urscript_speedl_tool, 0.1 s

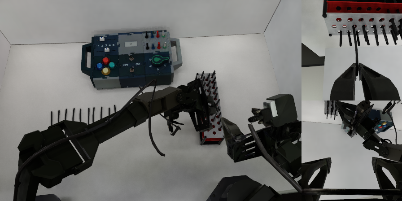R 188 545 218, -30 57 77, -95 -6 -32, 71. L 184 743 324, 66 74 12, -9 -7 99, 3. Camera 931, -2 90 43, 100 2 0

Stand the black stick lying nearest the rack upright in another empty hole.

speedl(in_tool([0.000, 0.000, 0.000, 0.00, 0.00, 0.00]), a=5) # right
rq_move(0) # right
speedl(in_tool([0.031, -0.003, 0.036, 0.00, 0.00, 0.00]), a=5) # left
rq_move(255) # left
